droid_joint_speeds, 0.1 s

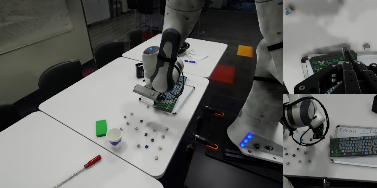R joints 21 30 -24 -144 -1 172 96, 442 -71 98, 0 -17 -98, 99 -11 2, 2. Camera 154 567 689, 41 -68 -60, -87 -50 -2

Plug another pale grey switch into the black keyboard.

[0.31, 0.23, -0.38, 0.07, -0.18, 0.00, 0.02, 1.00]
